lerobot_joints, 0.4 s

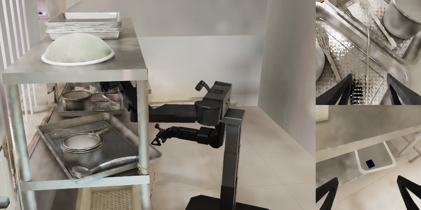R joints -5 10 0 -85 -1 1 34, 601 -280 -389, 83 -9 -55, 0 -99 15, 100. L joints 94 -27 -65 69 86 19 -69, 758 122 105, 59 -43 -69, -42 -89 19, 57. Torso joints 120. Base. Camera -246 1908 740, 33 -88 -34, -94 -35 0
{"right_j1.pos": -4.9, "right_j2.pos": 9.7, "right_j3.pos": -0.1, "right_j4.pos": -84.9, "right_j5.pos": -0.8, "right_j6.pos": 0.7, "right_j7.pos": 33.7, "right_grip.pos": 100, "left_j1.pos": 93.7, "left_j2.pos": -27.3, "left_j3.pos": -64.6, "left_j4.pos": 69.2, "left_j5.pos": 86.5, "left_j6.pos": 18.7, "left_j7.pos": -68.9, "left_grip.pos": 57, "t1.pos": 120.0, "forward.pos": 0.0, "left.pos": 0.0, "turn_left.pos": 0.0}

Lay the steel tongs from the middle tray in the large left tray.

{"right_j1.pos": -4.9, "right_j2.pos": 9.7, "right_j3.pos": -0.1, "right_j4.pos": -84.9, "right_j5.pos": -0.8, "right_j6.pos": 0.7, "right_j7.pos": 33.7, "right_grip.pos": 99, "left_j1.pos": 92.6, "left_j2.pos": -23.2, "left_j3.pos": -64.5, "left_j4.pos": 59.9, "left_j5.pos": 87.3, "left_j6.pos": 13.8, "left_j7.pos": -68.8, "left_grip.pos": 58, "t1.pos": 120.0, "forward.pos": 0.0, "left.pos": 0.0, "turn_left.pos": 0.0}
